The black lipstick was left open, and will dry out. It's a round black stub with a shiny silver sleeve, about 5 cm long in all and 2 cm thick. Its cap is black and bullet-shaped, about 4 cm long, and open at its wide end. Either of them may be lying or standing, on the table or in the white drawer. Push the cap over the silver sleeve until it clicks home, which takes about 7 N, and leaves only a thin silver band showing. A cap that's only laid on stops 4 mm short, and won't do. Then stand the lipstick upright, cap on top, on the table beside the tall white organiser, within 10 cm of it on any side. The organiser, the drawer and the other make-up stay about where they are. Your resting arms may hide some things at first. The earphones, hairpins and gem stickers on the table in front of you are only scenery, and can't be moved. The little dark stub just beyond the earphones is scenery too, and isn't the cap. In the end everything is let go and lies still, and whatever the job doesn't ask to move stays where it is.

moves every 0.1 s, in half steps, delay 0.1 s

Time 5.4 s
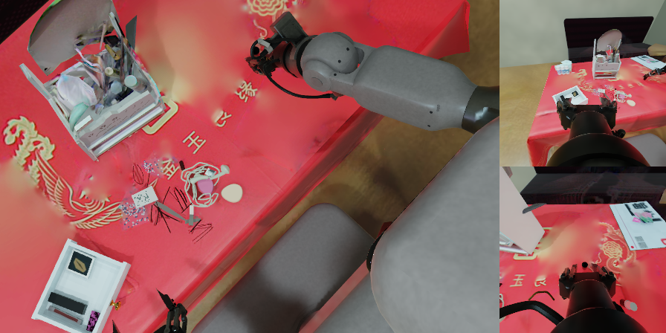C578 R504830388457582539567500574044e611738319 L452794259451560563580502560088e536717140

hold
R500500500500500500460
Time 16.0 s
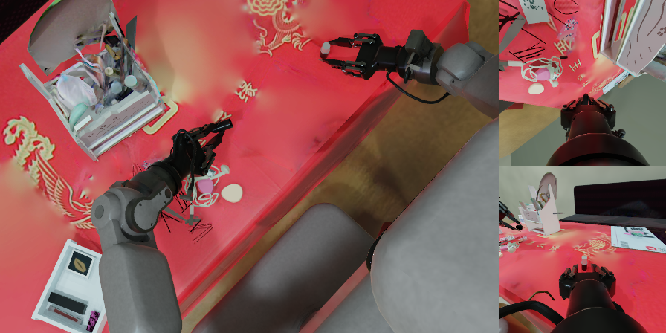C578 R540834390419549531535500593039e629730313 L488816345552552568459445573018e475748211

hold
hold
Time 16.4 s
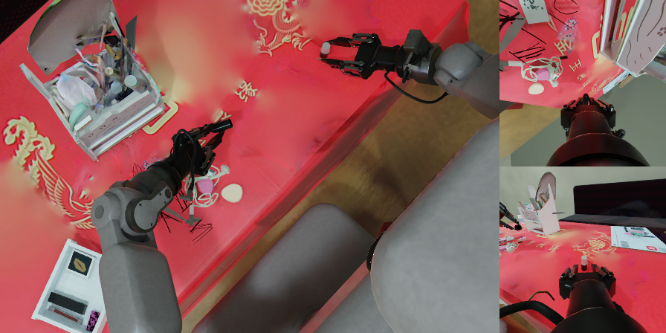C578 R540835391419549531536500593039e628730313 L488816345552552568459445573018e475748211

R500500500500502500460
R499500499499500501473
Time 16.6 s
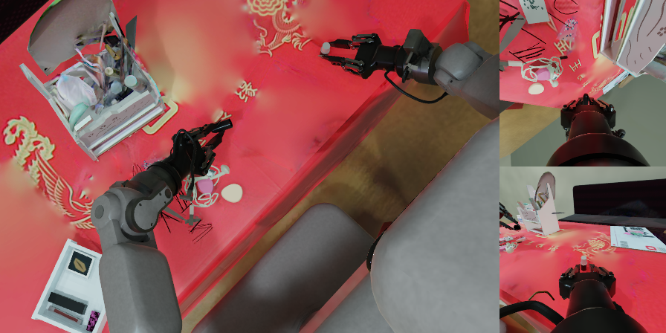C578 R540835391419549532536500593023e628730313 L488816345552552568459445573018e475748211

R499500499499500501482
R501500501501502501482
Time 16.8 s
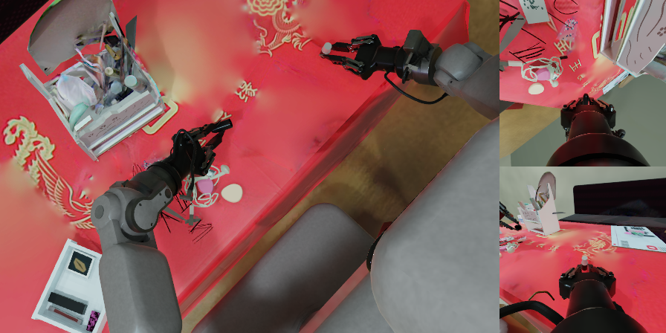C578 R540835390419549531536500593018e628730313 L488816345552552568459445573018e475748211

R500498503501502501483
hold
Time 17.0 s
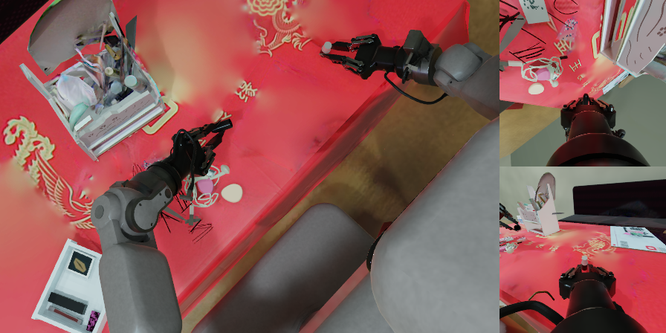C578 R540835391419549532536500593018e628731313 L488816345552552568459445573018e475748211

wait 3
R500484500 L497498500503504508490
R500468500 L493496502505506518490
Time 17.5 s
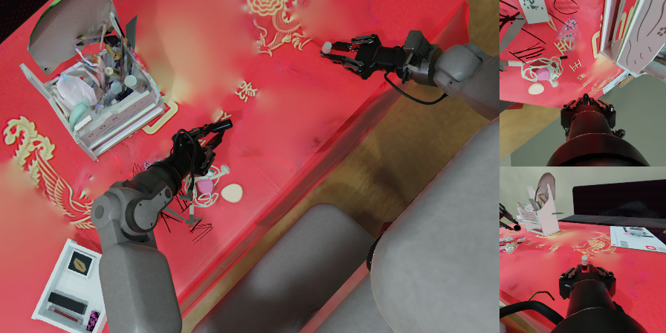C578 R540834390419549532537500593018e629730313 L488816345551552568459445573018e475748211

R487436496500496500490 L489490506508514538490
R474412489500492500490 L486486512513520553490e459482488
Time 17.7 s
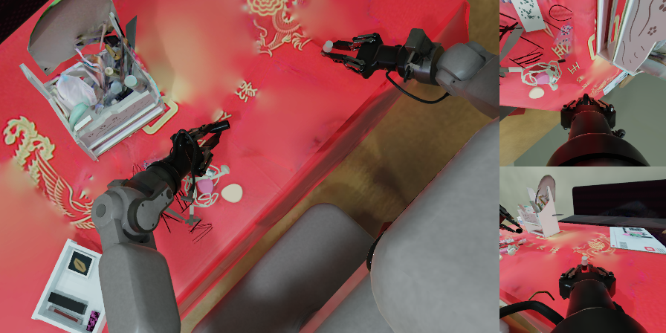C578 R540831390419549532537500593018e632727313 L486816345548556568467440573018e473747210

R438434469501480501490 L486480514514522558490e453478488
R411470451501472501490 L489484509513524559490
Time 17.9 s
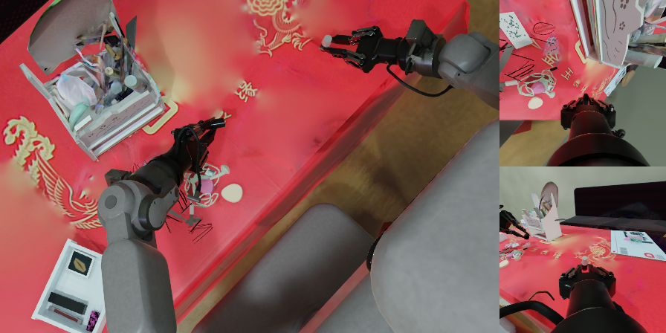C578 R537823389418549529533500594018e636723314 L484815346540562567485432572018e470746209

R401496444501470501490 L492482512514524558490
R403500449501472501490 L490482513514522558490
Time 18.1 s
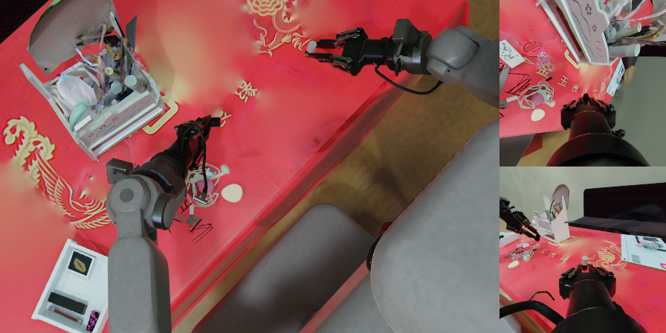C578 R528821384415549520523500597018e634724316 L481814347531567567506428569018e466744208

R405506449500472500490 L489482512514522558490
R407506450500472500490 L492484509514522558490
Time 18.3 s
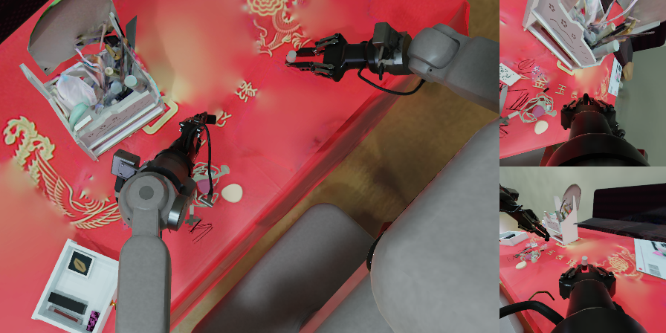C578 R518821378413549512513500599018e630726318 L479812349522569569527428564018e464743207

R407506453500472500490 L489484509514522558490
R408506451500472500490 L493486510513522556490
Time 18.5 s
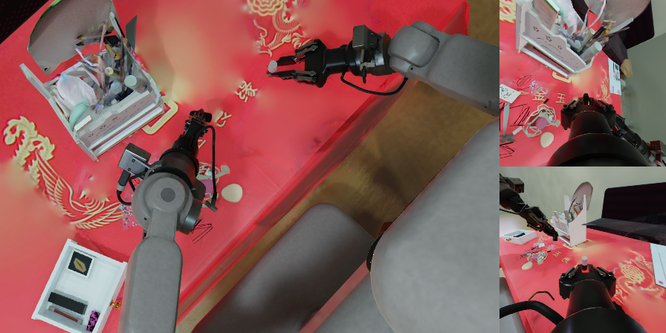C578 R509822373413549502503500600018e624729320 L477811350511569571547433558018e462742207

R408506451500472500490 L490486510511522558490
R408506451500472500490 L490486510511522558490
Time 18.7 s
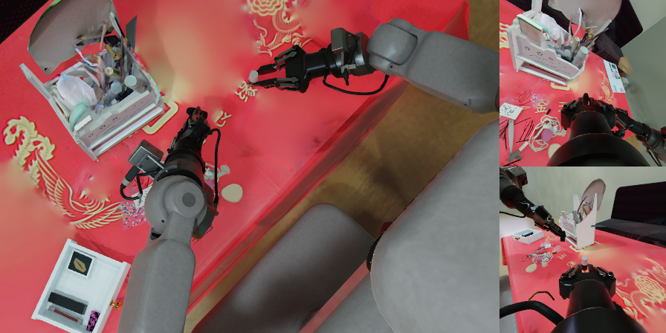C578 R499822367413549493492500600018e618732323 L475809351502567574565443550018e460740207

R407506453500472500490 L489486509513522556490
R408508454501472499490 L489486509513522556490e494496500
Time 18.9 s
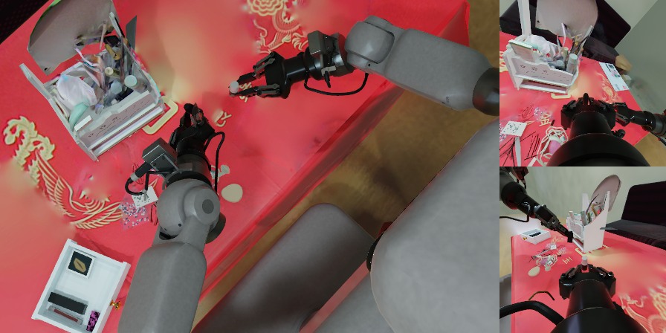C578 R490823362414549484482500598018e610734325 L473807352493563577579456543018e458739208

R408510454501472499490 L487490507511522558490e499498501
R408514454500472500490 L490496507511520558490
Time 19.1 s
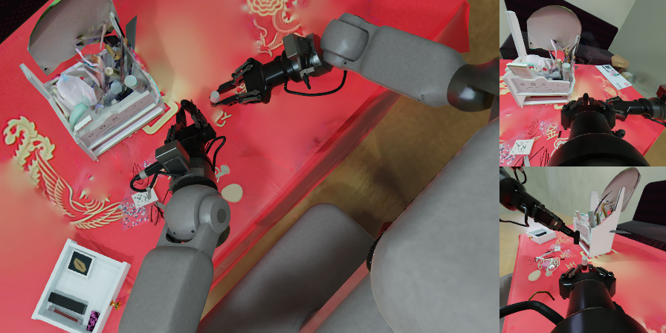C578 R480824357416549475472500596018e601736327 L471805354487557581590473534018e457738208

R436530469500480500490 L493520504508516544490
R463546484501488499490 L496540504505510530490
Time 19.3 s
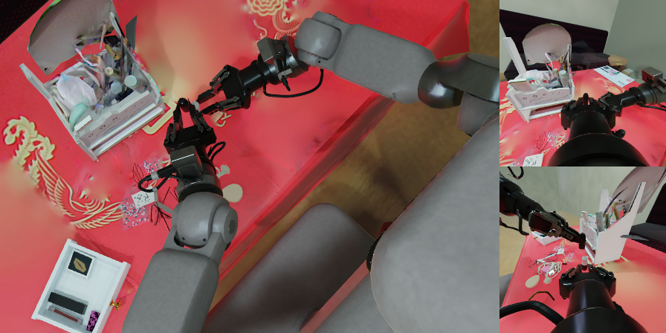C578 R470825352419548467463500593018e590738329 L469805354481550584596490527018e457738209

R493546496501496496490 L499540501502504516490
R500532500 L504534498
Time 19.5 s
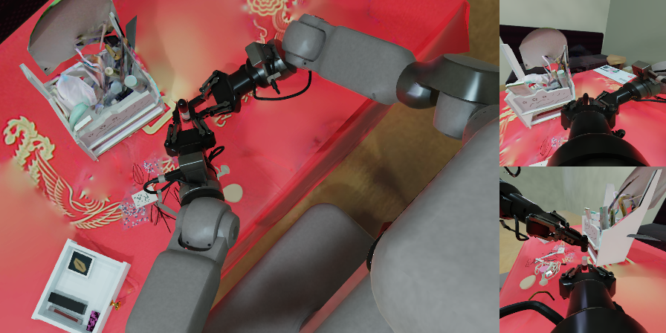C578 R468829350420548465460500591018e583739329 L468809355479547586597499524018e457739210

R503516503 L506516500
R501508501 L506508500
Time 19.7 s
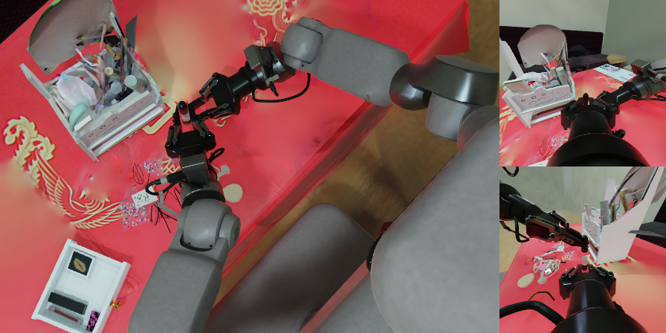C578 R468831350420549465460500592018e581739329 L468811355479547586597500524018e458739211

L507502501
L507500501
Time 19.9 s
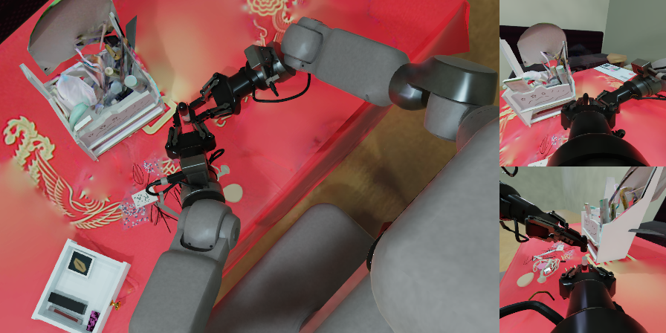C578 R468832351420549465460500592018e580739329 L468812354479547586597500524018e458739211

L507500501
L507500501
L504500501
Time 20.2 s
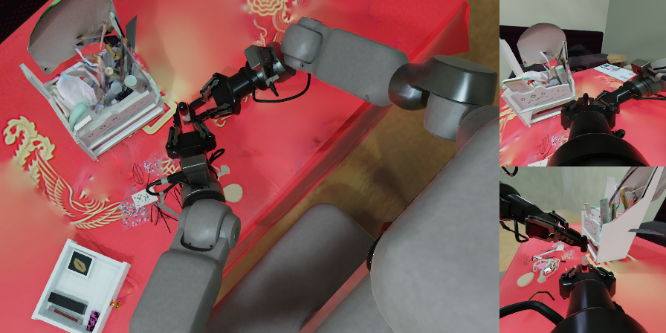C578 R468832351420549465460500592018e580739329 L468812355479547586597500524018e459739211

hold
hold
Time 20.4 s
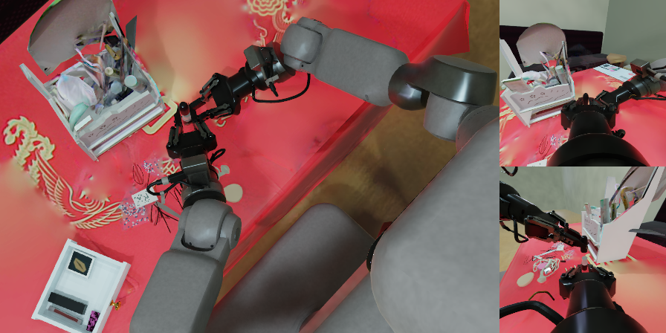C578 R468832351420549465460500592018e580739329 L469812355479547586597500524018e459739211

hold
R500504500 L500506500
R500508500501500496490 L500512500
R500512500503500494490 L497516500
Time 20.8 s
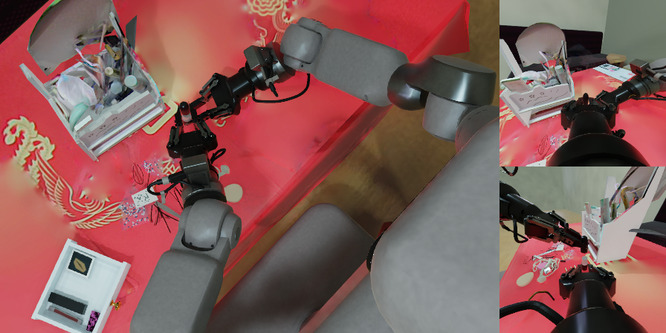C578 R468833350421550465460500591018e580739329 L469812355479547586597500524018e459739211

R499508501503500497490 L496516499
R500510503501500496490 L496516499
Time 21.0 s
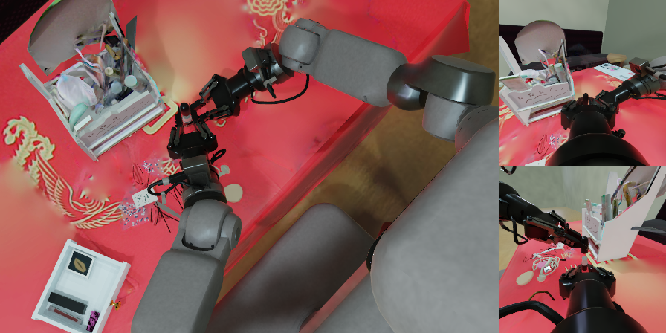C578 R468834350422552465459500591018e580739329 L469814355479547586597499524018e459740212

R499510501 L497512500
L497512500
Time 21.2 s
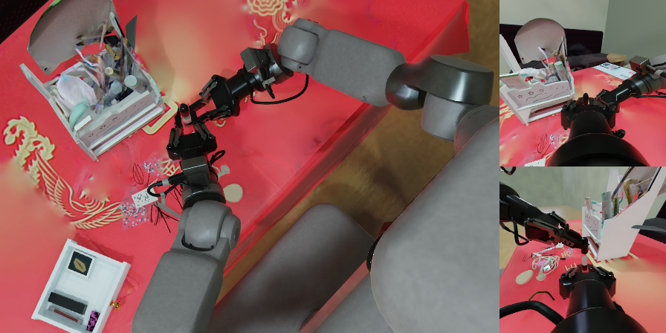C578 R468835350422553465459500591018e579739329 L469815355479547586597500524018e460740212

L497514500
L499516499
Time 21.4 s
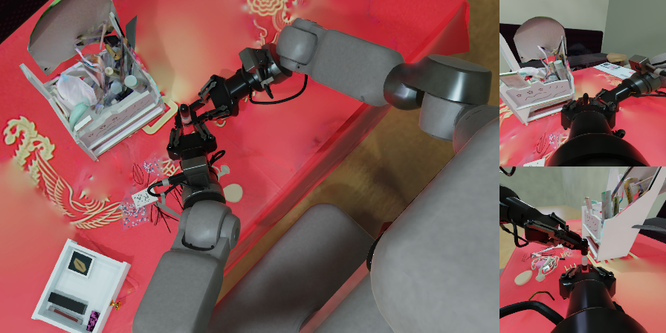C578 R467835351423553465459500591018e578739329 L468816355479547586597499524018e460740212

L500516500
L500510500
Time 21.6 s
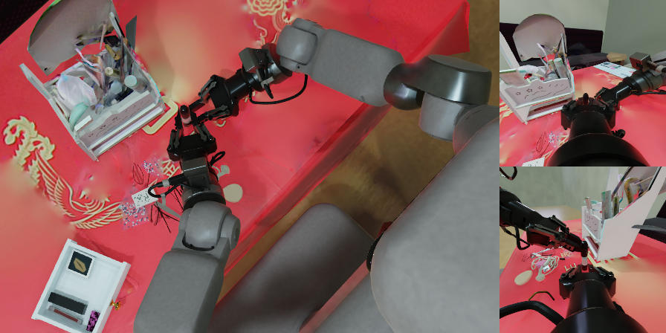C578 R467835351423553465459500591018e578739329 L468818355479547586597500524018e461741213

L500512497
L501514499
